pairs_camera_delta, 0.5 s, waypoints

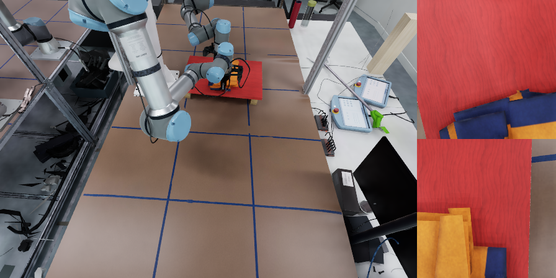R 89 -306 1289, 2 40 92, -11 91 -39, 14. L 55 -376 1326, -8 72 69, 37 -62 69, 12. Camera 979, 0 -57 -82

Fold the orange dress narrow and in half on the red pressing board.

R: position x=-1 y=-17 z=-18 rotation rx=-0.1 ry=+0.0 rz=+0.0 grip=-14 | L: position x=+1 y=-18 z=-18 rotation rx=+0.2 ry=+0.8 rz=-0.6 grip=-12
